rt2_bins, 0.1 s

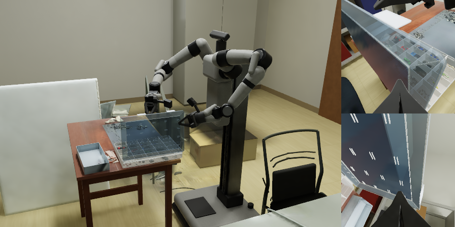R 483 202 251, 38 86 -35, 13 32 94, 0. L 342 274 210, 75 -55 -36, -63 -77 -14, 0. Camera 911 1702 823, -32 -88 -34, -94 34 0

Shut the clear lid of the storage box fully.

0 128 128 128 128 128 128 255 128 127 128 128 128 128 255
